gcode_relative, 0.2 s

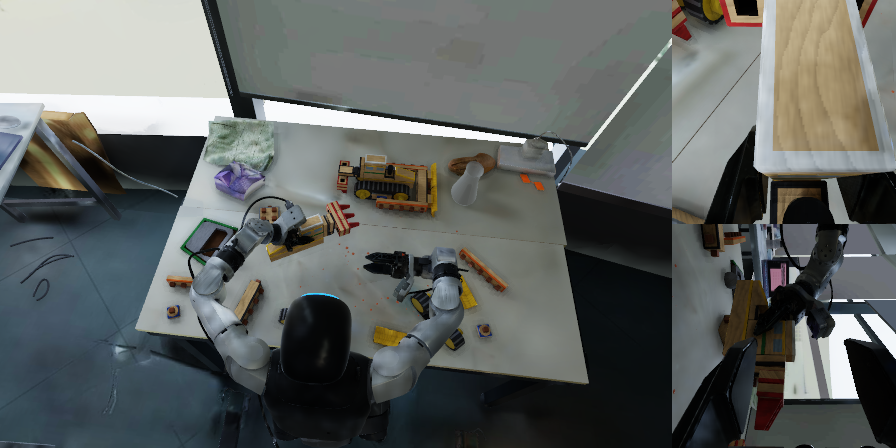R 296 -93 165, 1 100 3, -1 -3 100, 51. L 394 73 114, 36 -71 -61, -89 -46 1, 31. Camera -153 -39 1107, 51 3 -86, 7 -100 0

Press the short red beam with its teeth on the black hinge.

T1 G91 G1 X-0.6 Y0.3 Z-0.5 A-0.2 B0.0 C0.0 S51.1
T2 G91 G1 X5.3 Y1.6 Z-8.3 A0.1 B-0.1 C1.9 S0.0
